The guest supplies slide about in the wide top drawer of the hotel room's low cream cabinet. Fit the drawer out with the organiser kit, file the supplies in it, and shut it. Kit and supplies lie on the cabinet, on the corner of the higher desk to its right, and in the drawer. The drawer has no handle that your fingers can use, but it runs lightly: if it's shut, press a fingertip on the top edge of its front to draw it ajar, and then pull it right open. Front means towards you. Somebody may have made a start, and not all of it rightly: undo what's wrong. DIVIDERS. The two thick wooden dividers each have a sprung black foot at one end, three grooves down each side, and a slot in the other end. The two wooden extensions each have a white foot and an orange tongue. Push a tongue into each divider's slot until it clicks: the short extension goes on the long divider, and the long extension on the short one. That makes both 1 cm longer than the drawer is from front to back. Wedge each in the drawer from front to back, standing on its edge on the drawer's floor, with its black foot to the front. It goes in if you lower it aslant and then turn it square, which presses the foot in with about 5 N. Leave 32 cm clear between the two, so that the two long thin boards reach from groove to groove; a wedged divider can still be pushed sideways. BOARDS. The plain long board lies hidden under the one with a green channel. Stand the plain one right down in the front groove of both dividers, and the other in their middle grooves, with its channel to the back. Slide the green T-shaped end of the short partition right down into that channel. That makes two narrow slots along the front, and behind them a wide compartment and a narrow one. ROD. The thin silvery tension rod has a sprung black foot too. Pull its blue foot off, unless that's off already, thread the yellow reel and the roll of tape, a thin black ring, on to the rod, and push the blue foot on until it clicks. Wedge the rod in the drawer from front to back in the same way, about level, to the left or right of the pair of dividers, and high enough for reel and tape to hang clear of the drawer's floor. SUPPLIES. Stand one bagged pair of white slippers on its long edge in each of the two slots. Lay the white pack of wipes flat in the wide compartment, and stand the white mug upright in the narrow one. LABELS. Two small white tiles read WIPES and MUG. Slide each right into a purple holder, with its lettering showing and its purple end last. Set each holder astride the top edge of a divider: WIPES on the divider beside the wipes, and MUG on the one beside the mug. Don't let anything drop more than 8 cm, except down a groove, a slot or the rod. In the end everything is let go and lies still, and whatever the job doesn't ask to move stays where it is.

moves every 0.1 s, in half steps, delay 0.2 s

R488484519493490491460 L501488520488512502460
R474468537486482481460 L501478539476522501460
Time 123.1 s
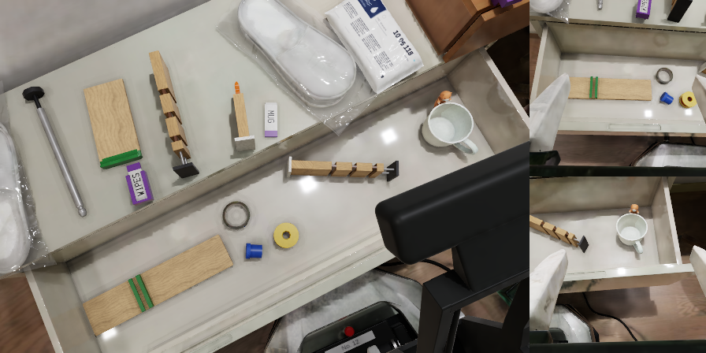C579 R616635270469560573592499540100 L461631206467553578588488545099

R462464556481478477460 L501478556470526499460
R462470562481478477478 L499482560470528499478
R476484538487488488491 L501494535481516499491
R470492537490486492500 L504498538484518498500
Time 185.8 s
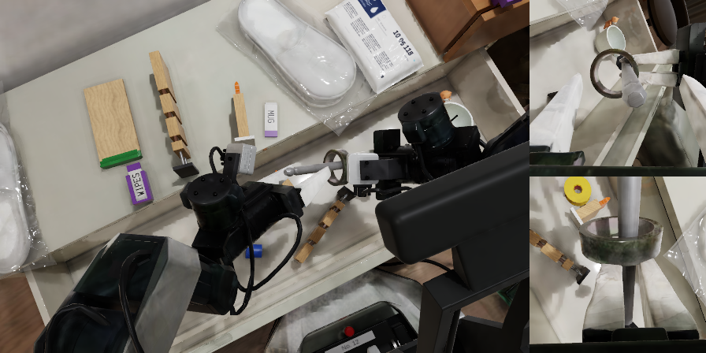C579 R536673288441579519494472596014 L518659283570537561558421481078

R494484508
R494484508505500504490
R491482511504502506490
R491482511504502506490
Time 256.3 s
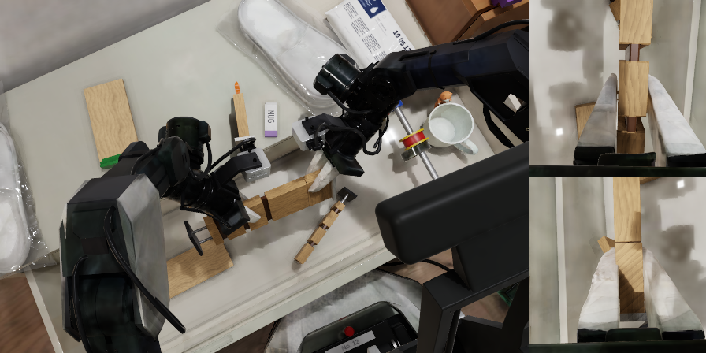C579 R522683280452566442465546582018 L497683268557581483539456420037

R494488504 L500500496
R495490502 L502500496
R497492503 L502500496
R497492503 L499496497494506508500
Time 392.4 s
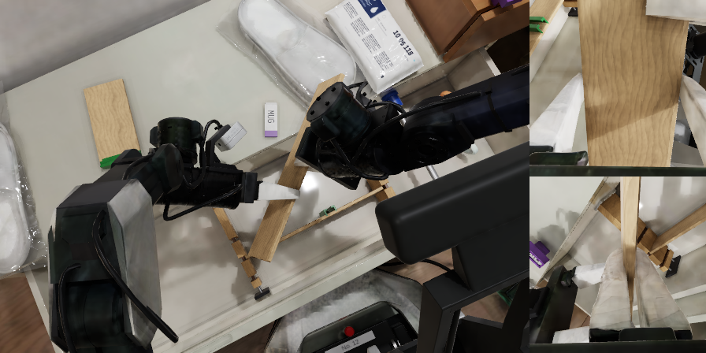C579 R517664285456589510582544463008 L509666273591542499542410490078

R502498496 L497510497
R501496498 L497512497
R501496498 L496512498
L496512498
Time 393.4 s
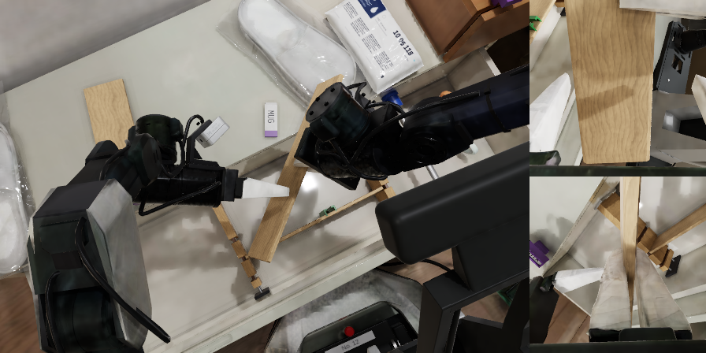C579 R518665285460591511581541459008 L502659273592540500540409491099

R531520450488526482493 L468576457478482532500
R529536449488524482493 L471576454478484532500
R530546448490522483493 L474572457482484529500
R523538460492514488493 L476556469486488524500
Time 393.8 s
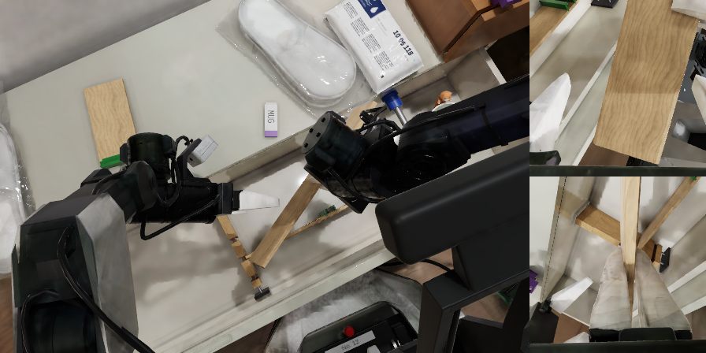C579 R524668277472595510575528441008 L499668268585553504553415504099

R520540461492514488493 L477556467486488524500
R520546463492520488493 L474560468485486526500
R517542464492516488493 L477556467486488524500
R518550462491516485493 L476558464485486526500
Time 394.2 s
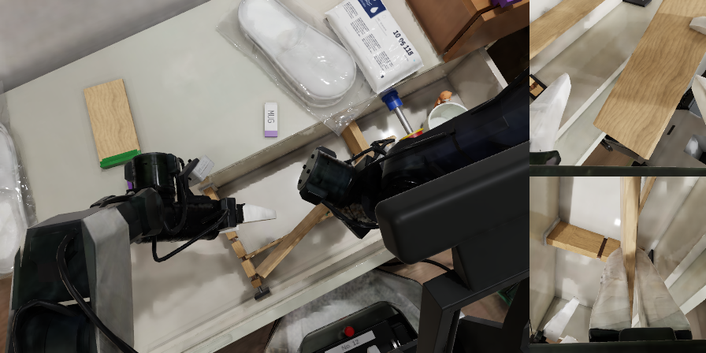C579 R529677269483598507568517429008 L496677263576565506563424517099

R513556462490522483493 L475564462482484527500
R505542472494516489493 L480552466485488522500
R501540477494516489493 L478554465484488524500
R499538480492522488493 L477560462483488525500
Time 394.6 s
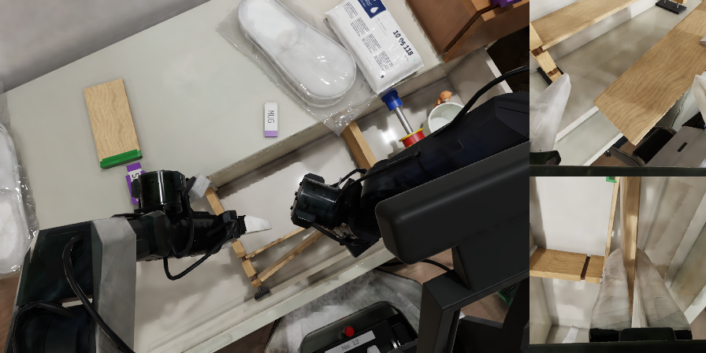C579 R534687262495600503559505419008 L494685258566574508570435529099

R493534486491518490493 L479556461485490522500
R495532491494510493493 L481548468485490520500
R494528498496506498493 L481540473488492519500
R494522500 L483536478491494516500
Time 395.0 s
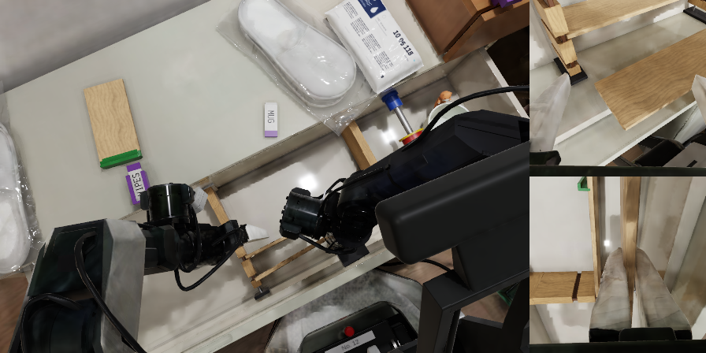C579 R534695258503600498549496413008 L492692253557582506574445540099

R493516501500504500493 L483534478492494514500
R493514501 L482530480492494514500
R493512501 L482528480490496513500
R496512500498502499493 L483528482491496511500
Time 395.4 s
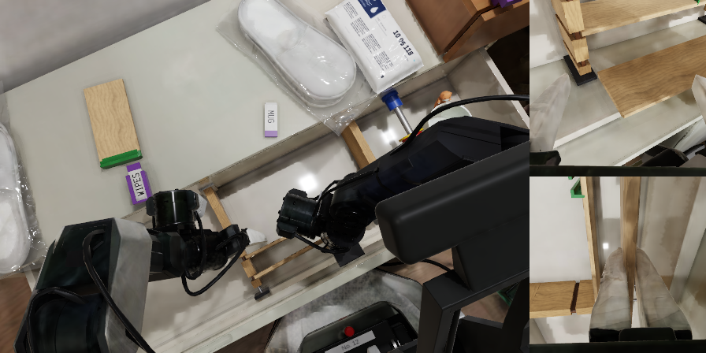C579 R534700257505600497547495412008 L491696251552585506575452545099

R496514500 L484530481493496512500
R496510500499504502493 L483526482493496512500
R496504500 L485522485494498510500
L484518487494498508500
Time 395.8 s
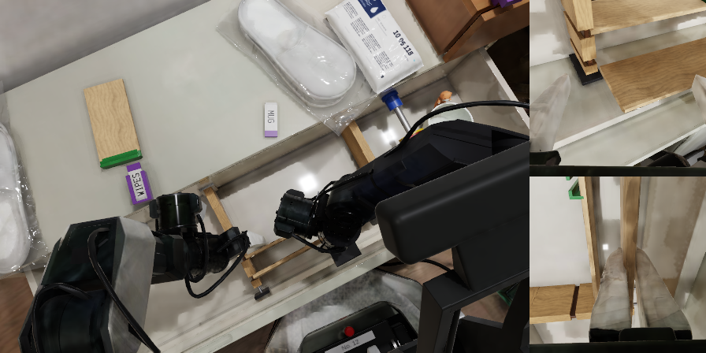C579 R534703257506600496546494411008 L490698249549587504575455547099

R497498501 L483518489494498508500
R497496501 L483516489496498509500
R496496500 L485516489496498509500
R496496498 L483516489494498508500
R496498500 L485516489494500508500
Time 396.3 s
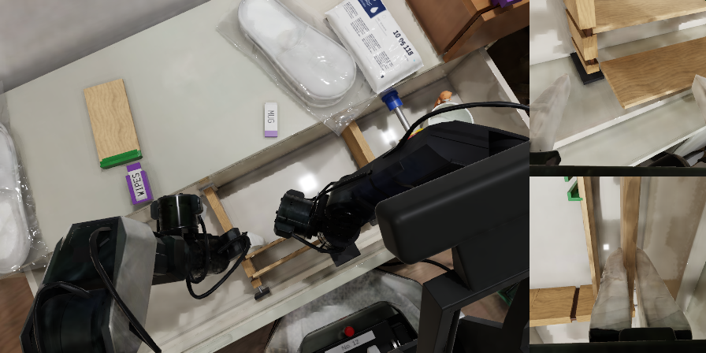C579 R534703257506600496545494411008 L490698249549587504576455548099

R497498501 L484516491496498509500
L484516491497498507500
L485516489497500507500
R496496500 L483516489496498509500
R496496498 L483516489494498508500
L485516489494500508500
L484516491496498509500
L484516491497498507500
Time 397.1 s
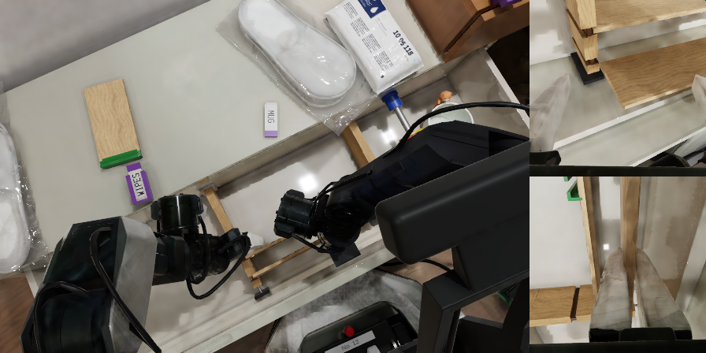C579 R534703257506600496545494411008 L490698249549587504576455548099

L485516489497500507500
L483516489494498508500
L483516489494498508500
L483516489496498509500
L484516491497498507500
L483516489495500507500
L483516489496500509500
L484516491496498509500
L484516491497498507500
L485516489495498507500
R498508499501500498493 L483516489494498508500
R498516499 L483516489496498509500
R500520500502500496493 L484516491496498509500
R507520499 L485516489494498508500
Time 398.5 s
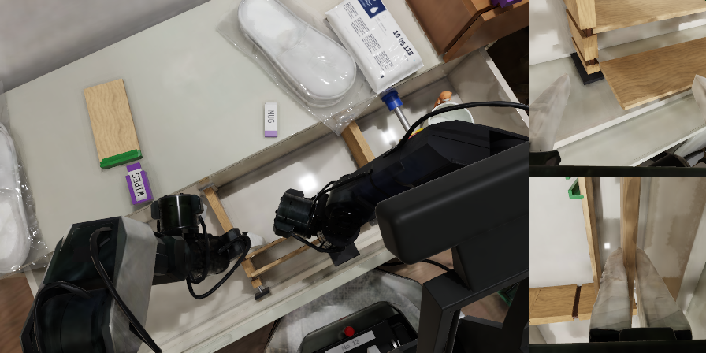C579 R533703257505600496545494411008 L490698249549587504576455547099

R507512499500498496493 L485516489495498507500
R509508499 L484516491497500507500
R504504500 L482516491496500509500
R504504500501496498493 L482516491496498509500
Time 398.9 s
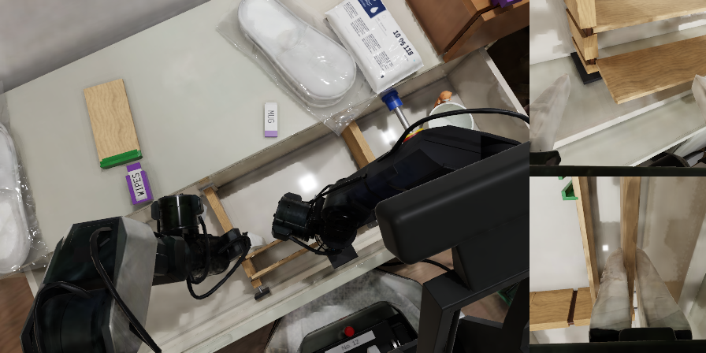C579 R533705256507600496545493411008 L490698249549587504576455548099

R504506500 L484516491497498507500
R506506500 L484516491497498507500
R507506499 L482516491494498508500
R508504497501496498493 L483516489494498508500
R502508501 L484516491496498509500
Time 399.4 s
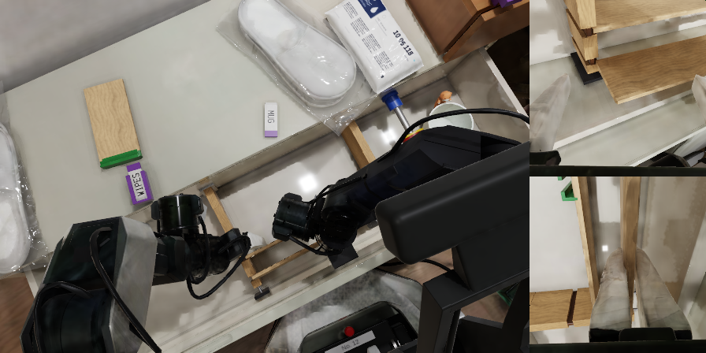C579 R533705256507600496545493411008 L490698249549587504576455548099

R498512506500498500493 L484516491496500509500
R498516506 L485516489497500507500
R500518504501502498493 L484516491497498507500
R501516503500502500493 L483516489494498508500
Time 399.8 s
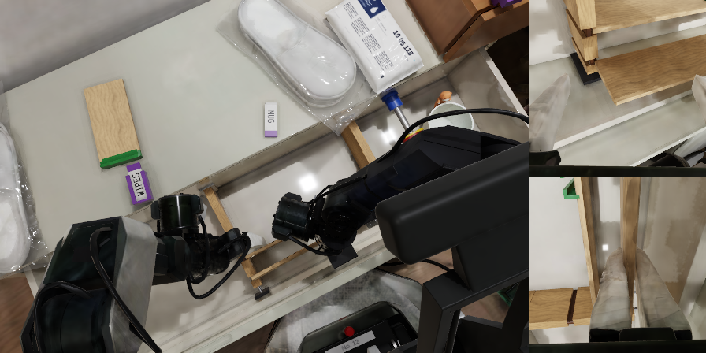C579 R533706257506600496546494411008 L490698249549587504576455548099

R500516500499500502493 L483516489494498508500
R503512499 L482516491496498509500
R505508498500502500493 L482516491496498509500
R505504498 L485516489497500507500
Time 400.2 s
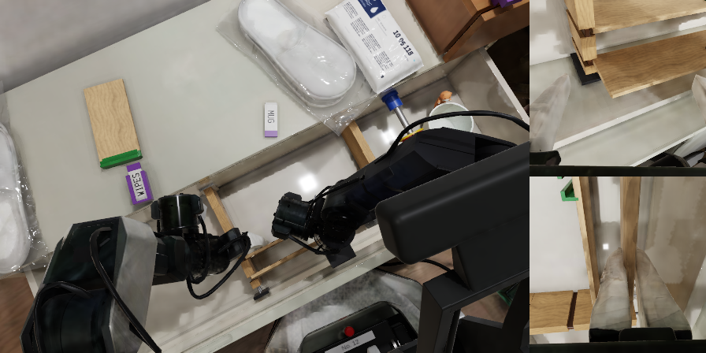C579 R532708257505600496546494411008 L490698249549587504576455548099

R505504498498502499493 L485516489495500507500
R504502500 L483516489494498508500
R504502500501502498493 L482516491496498509500
R505502498501504498493 L485516489496498509500
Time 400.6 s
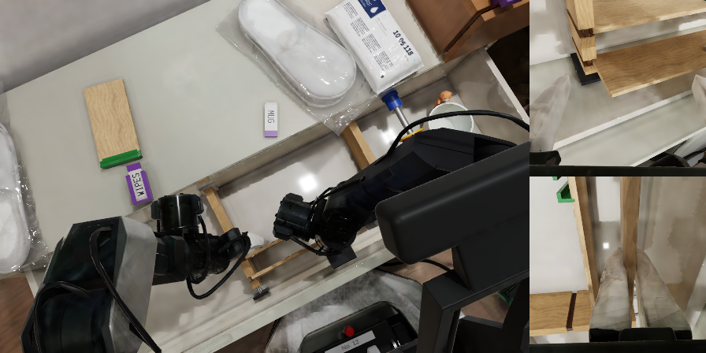C579 R533709256505600495545494411008 L490698249549587504576455548099

R503502497 L485516489495498507500
R504504500504500502493 L483516489495498507500
R504508502505498504493 L482516491496498509500
R505510504506496507493 L485516489496500509500
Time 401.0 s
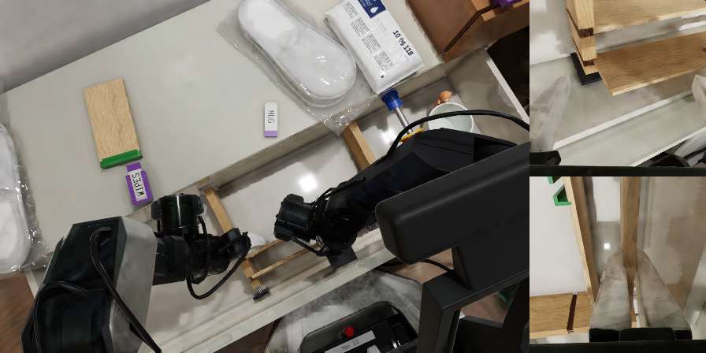C579 R533709255504600495543494410008 L490698249549587504576455548099

R504510506506496507493 L485516489494500508500
R505508504 L485516489495498507500
R505504504 L484516491497498507500
R503502503 L482516491496498509500
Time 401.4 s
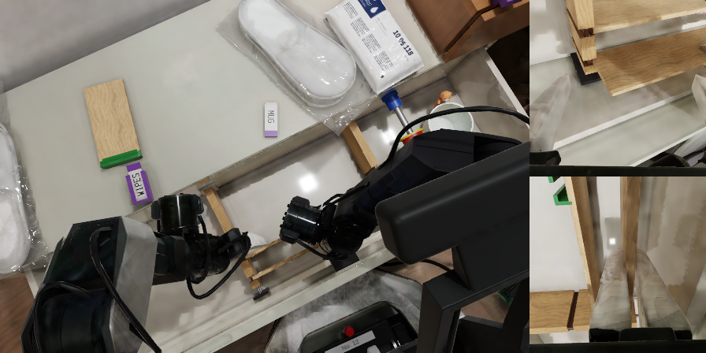C579 R534711255500600498544498410008 L490698249549587504576455548099

R503502503 L483516489494498508500
R502502505 L483516489494498508500
R502502505 L483516489496498509500
R502500505 L484516491497498507500
R503502503 L483516489495498507500
R503502503 L482516491496498509500
R503502503 L485516489496500509500
R502502505 L485516489497500507500
R502502505 L483516489495498507500
R503502503 L482516491494498508500
R503502503 L484516491496498509500
R502502505 L484516491497498507500
R502502505 L484516491497498507500
R502502505 L483516489494498508500
R503502503 L483516489494500508500
L483516489496498509500
L484516491496498509500
L483516489495498507500
L483516489497498507500
L484516491496498509500
L485516489494500508500
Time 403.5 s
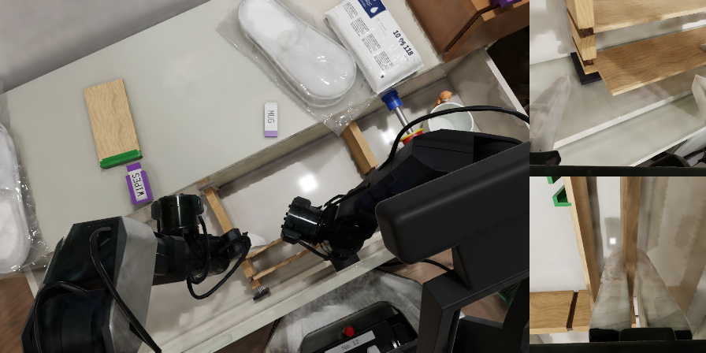C579 R534711256500600499544499410008 L490698249549587504576455548099

L484516491495500507500
L484516491497498507500
L483516489496498509500
L483516489494498508500
